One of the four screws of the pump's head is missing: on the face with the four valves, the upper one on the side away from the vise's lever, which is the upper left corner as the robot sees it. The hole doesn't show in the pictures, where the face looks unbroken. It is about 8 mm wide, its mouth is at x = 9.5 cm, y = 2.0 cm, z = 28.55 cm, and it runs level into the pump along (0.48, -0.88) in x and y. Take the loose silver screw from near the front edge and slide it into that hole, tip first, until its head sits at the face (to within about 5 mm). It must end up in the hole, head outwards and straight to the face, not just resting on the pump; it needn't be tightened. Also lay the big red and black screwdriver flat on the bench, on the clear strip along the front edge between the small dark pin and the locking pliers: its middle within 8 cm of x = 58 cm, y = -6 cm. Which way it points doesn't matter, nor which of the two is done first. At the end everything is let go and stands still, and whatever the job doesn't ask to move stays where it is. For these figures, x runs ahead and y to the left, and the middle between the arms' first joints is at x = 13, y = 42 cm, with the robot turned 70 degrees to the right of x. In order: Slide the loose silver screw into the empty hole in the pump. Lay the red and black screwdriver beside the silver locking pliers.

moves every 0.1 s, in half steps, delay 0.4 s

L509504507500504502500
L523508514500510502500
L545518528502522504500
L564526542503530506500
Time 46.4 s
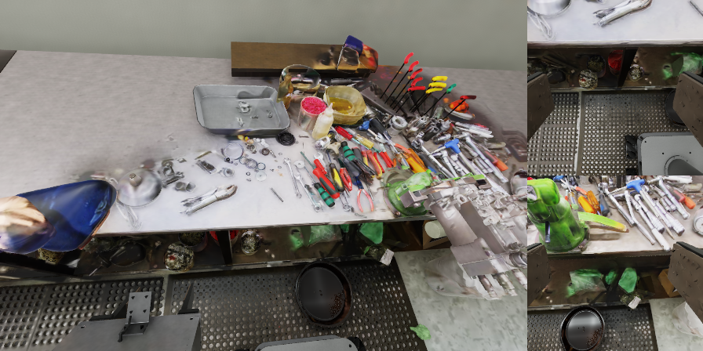C560 R693613281496561579600500505078e702590133 L473613259497583556600498508078e474606145

L587536557503542510491
L604542568505552513491
L614544573505554513492
L615546575505554513494
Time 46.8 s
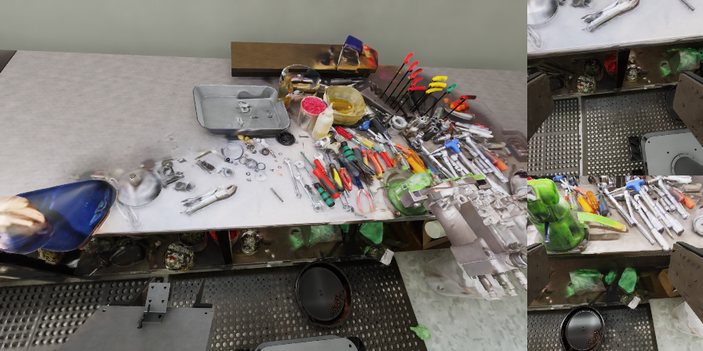C560 R693613281496561579600500505078e702590133 L481616264502582557600502493078e472606148

L615546575505556515492
L615542577505556515494
L613542577505554513493
L613540577507554513494
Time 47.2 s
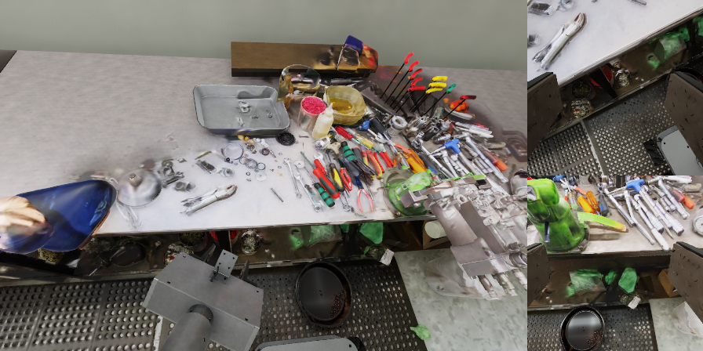C560 R693613281496561579600500505078e702590133 L504626279517581556588513455066e467607161

L615540575507556515492
L615542575505556515494
L617538579505556513493
L617538577505554513494
